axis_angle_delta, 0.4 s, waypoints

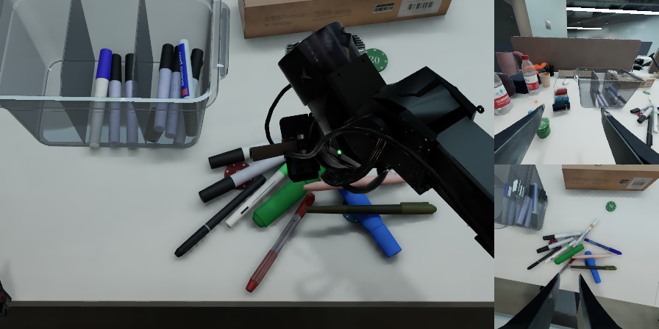R 354 -83 171, 41 9 -91, 21 -98 -1, 30. L 250 300 178, 100 -1 -1, -1 -100 0, 88. Camera 0 1 847, 44 -1 -90, 2 -100 2

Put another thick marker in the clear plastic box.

right position: 0.1 -0.2 -0.2; rotation: 0.07 0.14 -0.99 2.4; gripper: 2.6
left position: 0.0 0.0 0.0; rotation: 0.93 -0.30 0.23 0.1
